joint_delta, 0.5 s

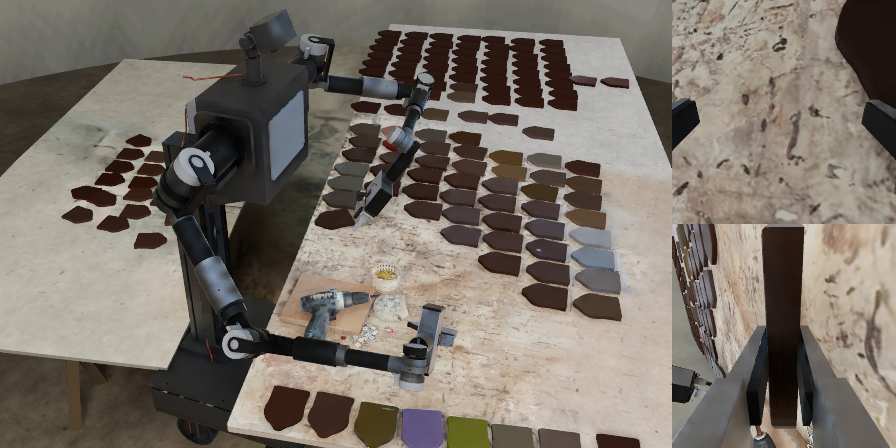R joints 143 -62 -118 -50 95 93 5, 589 -264 78, 0 83 -56, 0 -56 -83, 11. L joints 13 61 8 -113 -108 70 89, 241 151 64, -50 -26 -83, -27 95 -14, 82. Camera 792 -1535 1267, -28 77 -56, 94 34 0

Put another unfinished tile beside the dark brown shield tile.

R500500500500500500500489 L553395545452403509525500
